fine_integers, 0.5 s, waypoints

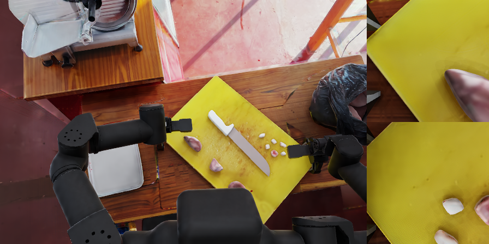R 317 -446 -4, -2 -2 -100, 100 9 -3, 99. L 402 155 8, 3 2 -100, -99 -10 -3, 80. Camera 64 57 1238, 31 0 -95, 0 -100 0
31710,-44644,-423,-21166,-23162,486,9893,40171,15484,778,-23067,20872,-110,8018

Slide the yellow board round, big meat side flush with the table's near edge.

36920,-43174,-177,-18906,-25269,279,9598,31611,16018,977,-25151,18798,8,7212
